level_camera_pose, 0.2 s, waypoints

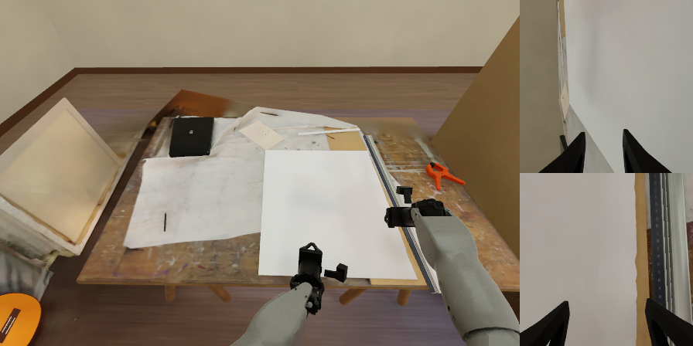R 481 776 547, 1 86 52, 100 0 -3, 60. L 159 755 417, 26 42 87, -1 90 -43, 29. Base. Camera 850, -1 70 71, 100 1 0
R620694387501586552600500497060 L540689354526542587499590457029 B500500500

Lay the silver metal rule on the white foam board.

R620694387502586552600500497061 L540689354526543587499590456030 B509495500
